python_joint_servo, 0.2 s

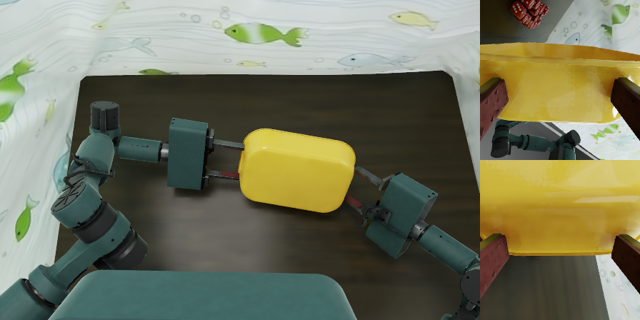R joints 123 -115 100 123 28 -84 67, 366 -259 99, 67 62 -42, 61 -13 78, 67. L joints -19 131 -41 63 -142 101 9, 414 -4 105, -8 -99 -10, 62 -13 77, 67. Camera 173 -17 839, 32 1 -95, 2 -100 0
right.servo_j([2.141, -2.001, 1.738, 2.140, 0.486, -1.462, 1.170])
right.gripper.move(0.067)
left.servo_j([-0.338, 2.280, -0.714, 1.095, -2.478, 1.766, 0.153])
left.gripper.move(0.067)

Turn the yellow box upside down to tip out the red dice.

right.servo_j([2.307, -1.943, 1.688, 2.121, 0.425, -1.686, 1.456])
right.gripper.move(0.066)
left.servo_j([-0.417, 2.347, -0.730, 1.237, -2.485, 1.741, -0.029])
left.gripper.move(0.066)
